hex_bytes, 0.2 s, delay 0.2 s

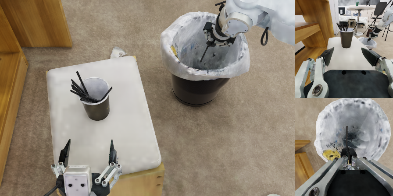R 191 834 693, -10 93 36, 89 25 -38, 3. L -111 650 287, 0 23 97, 100 0 0, 84. Camera 1138, 0 86 52, 100 0 0

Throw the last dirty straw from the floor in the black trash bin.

8067FD7F8800800800FFF80080080080080080027D
